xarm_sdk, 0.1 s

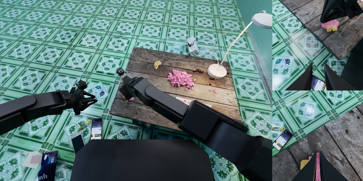R 534 80 28, 41 40 -82, 69 -73 0, 5. L 460 223 64, 42 -62 -67, -82 -57 0, 22. Base. Camera 217 24 570, 50 1 -87, 0 -100 0
right.set_servo_cartesian([533.6, 80.3, 28.3, -179.8, -35.0, 43.3])
right.set_gripper_position(45)
left.set_servo_cartesian([460.2, 223.0, 64.1, 179.8, -48.1, -55.4])
left.set_gripper_position(187)
base.move(0.0, 0.0, 0.0)

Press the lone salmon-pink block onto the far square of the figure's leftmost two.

right.set_servo_cartesian([529.5, 75.9, 22.9, -179.8, -34.3, 43.3])
right.set_gripper_position(14)
left.set_servo_cartesian([460.4, 223.0, 64.3, 179.8, -48.1, -55.4])
